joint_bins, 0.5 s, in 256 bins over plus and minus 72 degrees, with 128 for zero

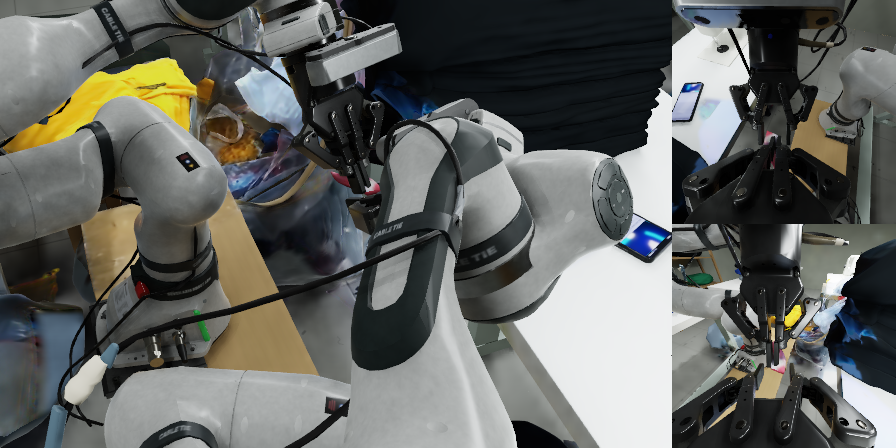R joints 65 -71 -50 -162 10 120 -79, 228 10 896, -28 80 -53, 94 34 0, 45. L joints 19 -82 -21 -158 -53 84 76, 219 22 915, 17 -49 -85, -94 -34 0, 7. Camera -49 -618 1465, 26 70 -67, 94 -35 0

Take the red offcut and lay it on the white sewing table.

128 128 127 128 128 128 128 0 128 128 128 128 128 128 128 0
